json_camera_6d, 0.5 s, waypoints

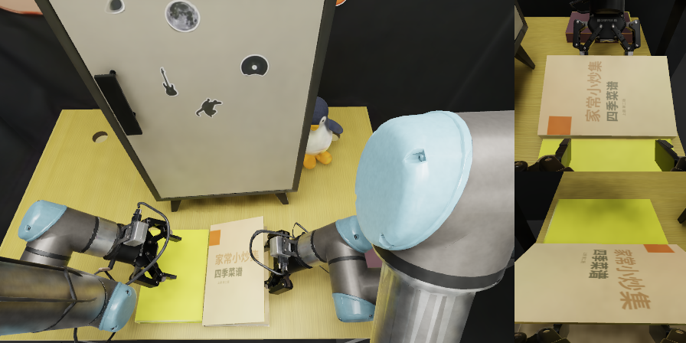R 9 252 834, -62 42 66, 0 -84 54, 85. L -194 210 767, 65 41 64, 0 85 -53, 87. Camera 918, -1 -53 -84
{"right": {"position": [0.009, 0.252, 0.834], "rotation": [-0.782, -0.334, -0.526, 0.000, -0.844, 0.536], "gripper": 0.085}, "left": {"position": [-0.194, 0.210, 0.767], "rotation": [0.761, -0.345, -0.549, -0.001, 0.846, -0.533], "gripper": 0.087}}

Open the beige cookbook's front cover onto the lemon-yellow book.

{"right": {"position": [0.003, 0.251, 0.829], "rotation": [-0.742, -0.359, -0.566, 0.000, -0.844, 0.536], "gripper": 0.085}, "left": {"position": [-0.194, 0.210, 0.767], "rotation": [0.761, -0.347, -0.549, 0.000, 0.846, -0.534], "gripper": 0.087}}
